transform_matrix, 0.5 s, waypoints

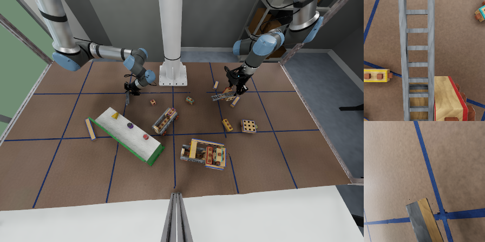R 236 -374 56, -11 -74 -66, 26 62 -74, 23. L 386 397 230, 0 0 -100, -94 -34 0, 63. Camera 857 1 809, -41 7 -91, 6 100 5
right matrix: -0.959 0.259 -0.112 0.236 0.255 0.624 -0.739 -0.374 -0.121 -0.737 -0.665 0.056; gripper: 0.023
left matrix: 0.342 -0.940 -0.001 0.386 -0.940 -0.342 0.001 0.397 -0.002 0.000 -1.000 0.230; gripper: 0.063

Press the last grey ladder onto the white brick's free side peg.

right matrix: -0.962 0.240 -0.128 0.237 0.250 0.596 -0.763 -0.375 -0.107 -0.766 -0.633 0.044; gripper: 0.000
left matrix: 0.342 -0.940 -0.001 0.386 -0.940 -0.342 0.001 0.396 -0.002 0.000 -1.000 0.230; gripper: 0.023
